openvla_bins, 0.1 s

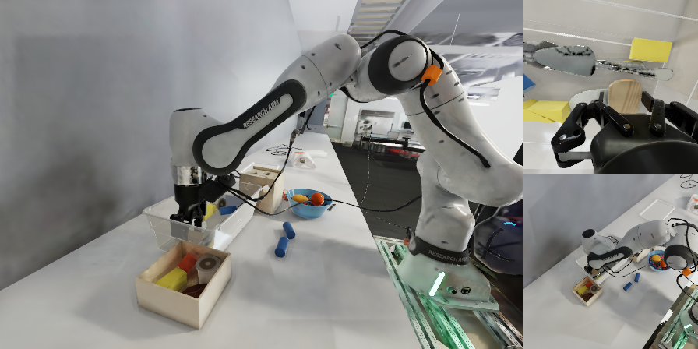R -198 177 584, -7 96 28, -20 26 -94, 74. Camera 366, 8 -96 -28

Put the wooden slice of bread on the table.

128 128 128 128 128 128 212
